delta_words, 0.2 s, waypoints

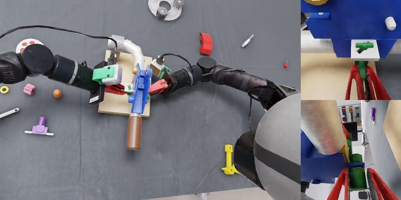R 138 609 237, -88 -1 -47, 4 99 -10, 19. L 60 593 236, 87 49 -3, -4 1 -100, 6. Camera 700, 22 92 33, 97 -24 0

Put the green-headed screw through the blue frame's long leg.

R near 1 tipaway 0 open 13 L left 1 down 2 tipaway 0 close 6
